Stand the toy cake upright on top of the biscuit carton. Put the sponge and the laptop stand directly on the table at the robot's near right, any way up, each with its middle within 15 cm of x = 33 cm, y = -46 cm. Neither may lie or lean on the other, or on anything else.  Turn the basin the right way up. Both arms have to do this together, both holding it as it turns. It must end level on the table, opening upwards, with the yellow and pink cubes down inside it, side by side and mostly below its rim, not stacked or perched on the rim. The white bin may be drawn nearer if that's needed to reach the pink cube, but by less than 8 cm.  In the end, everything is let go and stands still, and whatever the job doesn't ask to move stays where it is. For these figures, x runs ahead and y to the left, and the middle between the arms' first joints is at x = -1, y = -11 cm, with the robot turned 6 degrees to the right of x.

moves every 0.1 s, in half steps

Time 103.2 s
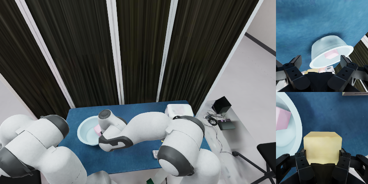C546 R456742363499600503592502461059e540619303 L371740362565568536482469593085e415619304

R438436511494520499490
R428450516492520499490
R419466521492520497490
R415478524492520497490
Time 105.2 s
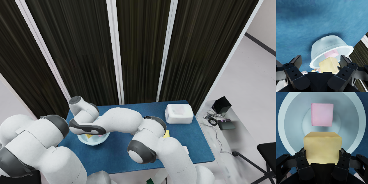C546 R413738381499600501574502432059e513647321 L371740362565568536482469593085e415619304

R487488505496504498490
R487488505
R492486501
R496480500
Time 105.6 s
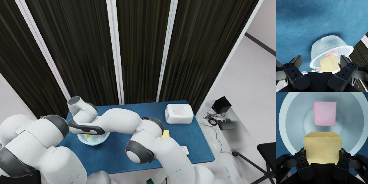C546 R411740382498600501573502431059e512650321 L371740362565568536482469593085e415619304

R500476496
R504474496
R507472495
R507474495
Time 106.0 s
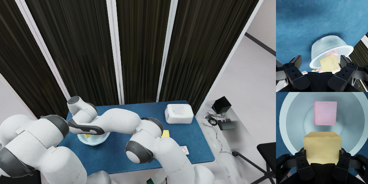C546 R410740383499600501572501431059e511651322 L371740362565568536482469593085e415619304

R505476494
R505482494
R505488494
R505494494
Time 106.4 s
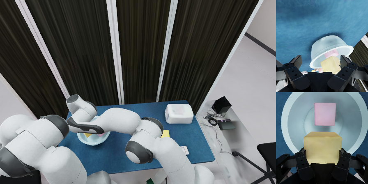C546 R410737383500600501572501431059e511650322 L371740362565568536482469593085e415619304

R505496494
R503498494
R503500494
R503500494
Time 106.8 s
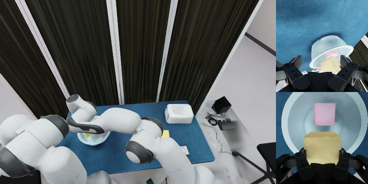C546 R410737383500600500572501431059e511650321 L371740362565568536482469593085e415619304

R503502494
R502502496
hold
hold
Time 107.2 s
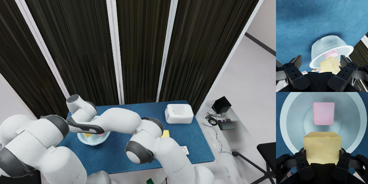C546 R411737382500600500572500431059e511650321 L371740362565568536482469593085e415619304

hold
hold
hold
hold
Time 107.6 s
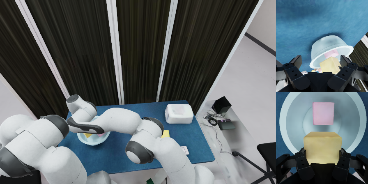C546 R411737382500600500573500431059e511650321 L371740362565568536482469593085e415619304

R502518504
R505534507
R505548509
R503558510
R499560510
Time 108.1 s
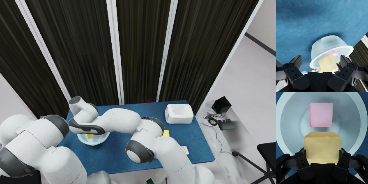C546 R413742382501600499573499431059e512650322 L371740362565568536482469593085e415619304

R493560511
R491560511
R488560513
R488560515
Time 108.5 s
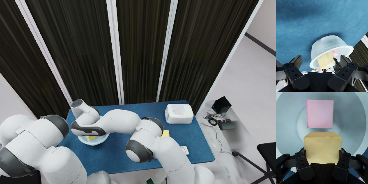C546 R414749381501600498572498431059e511652323 L371740362565568536482469593085e415619304

R490560515
R490560517
R490560517
R490556517
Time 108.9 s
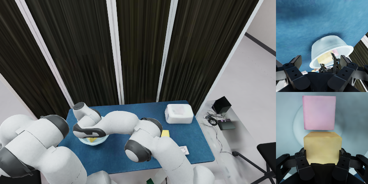C546 R414756382500600498572498431059e510654324 L371740362565568536482469593085e415619304

R490554517
R490548519
R490546519
R490534517506500501490
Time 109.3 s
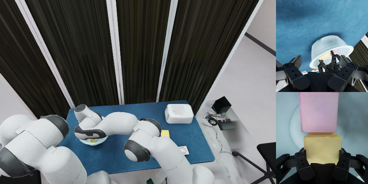C546 R414762382500600497572498431059e509657325 L371740362565568536482469593085e415619304

R488526517506500501490
R488518517506500501490
R486514517506500503490
R486512517506500503490
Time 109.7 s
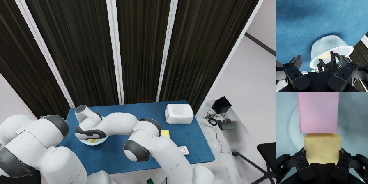C546 R414763382500600497572498431059e509657325 L371740362565568536482469593085e415619304

R486512517506500503490
R488512515506498501526
R491510511504498500525
R491506507504498498526
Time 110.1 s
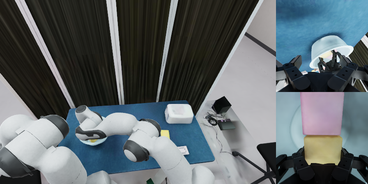C546 R414764384499600499572500431071e509658325 L371740362565568536482469593085e415619304

R493502505502500500518
R496500502502500500509
hold
hold
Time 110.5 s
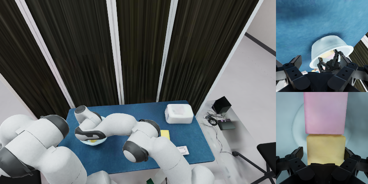C546 R413765384499600500573501431085e508659325 L371740362565568536482469593085e415619304

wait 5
R502480498
R502460498
R502438498
R504422496
R507406493
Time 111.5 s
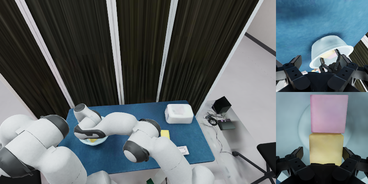C546 R411759385497600502573503431085e509657325 L371740362565568536482469593085e415619304

R511400489496500496500
R514396485494500495500
R514396483494500495500
R512398481493500495500
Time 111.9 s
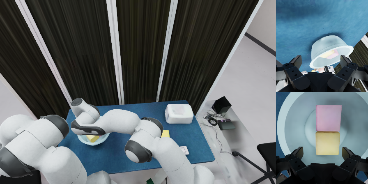C546 R411745387498600503573504431085e511652323 L371740362565568536482469593085e415619304

R510400479493500495500
R510408479492500497500
R508416479492500497500
R508442479490500497500
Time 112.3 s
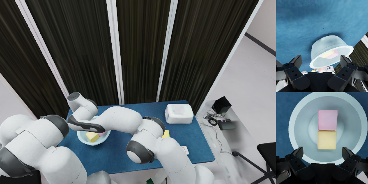C546 R412732387499600504572504431085e512648321 L371740362565568536482469593085e415619304

R509466477490500499500
R508484479490500499500
R508494479490500499500
R508494479490500497500
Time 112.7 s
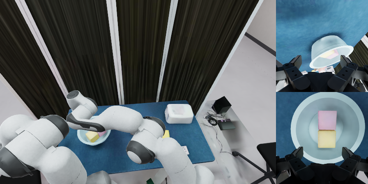C546 R412730386499600504572504431085e513647321 L371740362565568536482469593085e415619304

R508494479490500497500
R506494483492498499500
R503492488
R505492494
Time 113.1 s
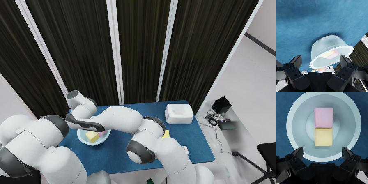C546 R412730384500600501572501431085e513647321 L371740362565568536482469593085e415619304

R506494501
R504496502
R504500500
hold
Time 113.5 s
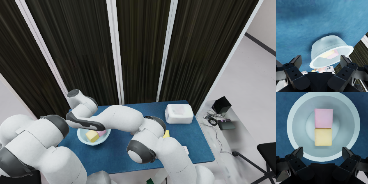C546 R413728384499600500573500431085e513647321 L371740362565568536482469593085e415619304

R500504498
R500504498
hold
hold
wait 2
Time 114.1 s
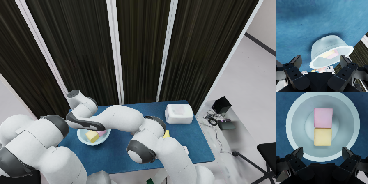C546 R413729384500600500573500431085e513647321 L371740362565568536482469593085e415619304

hold
hold
hold
hold
